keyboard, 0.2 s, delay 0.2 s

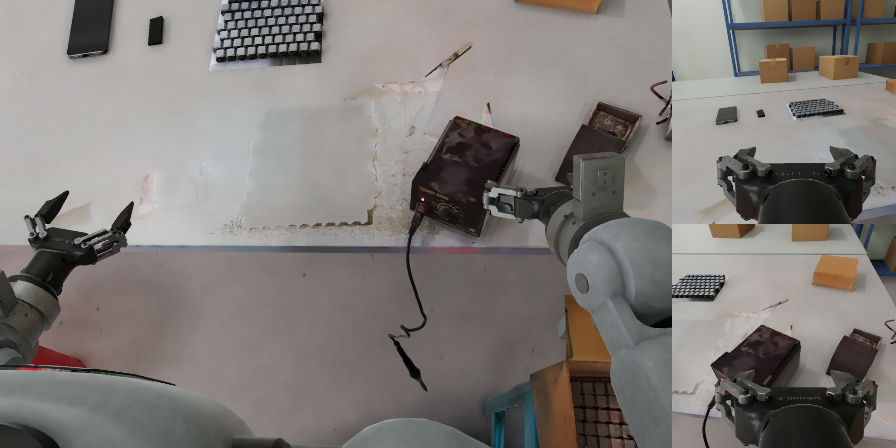R 177 717 424, -8 67 74, 100 4 6, 102. L -424 727 440, 19 29 94, 98 4 -21, 102. Camera 856, -10 88 46, 99 11 0

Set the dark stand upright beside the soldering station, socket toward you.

R> d15 w12 k6 e6 j1
